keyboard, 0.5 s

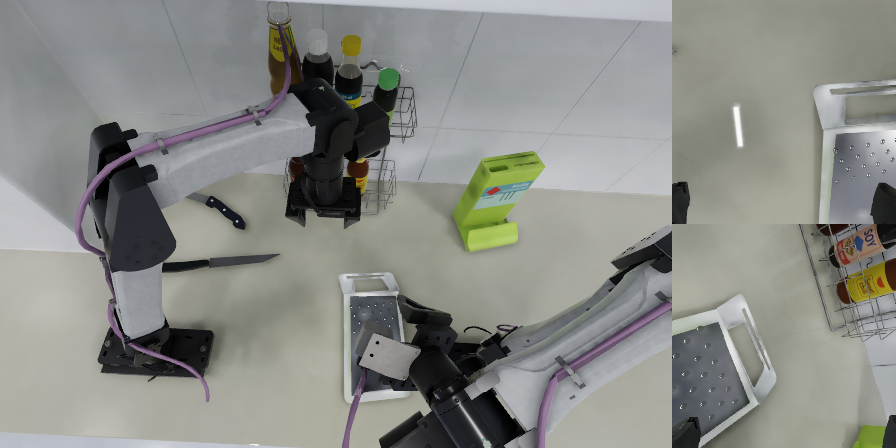R 107 538 139, -31 56 77, 32 -70 64, 71. L -7 536 319, 1 100 -6, 100 -1 -5, 71. Camera 716, 2 86 51, 100 -3 0

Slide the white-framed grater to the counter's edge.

R> a13 f26 s48 i8 q11 l3 x5 L> d53 f33 s11 k4 q1 x1
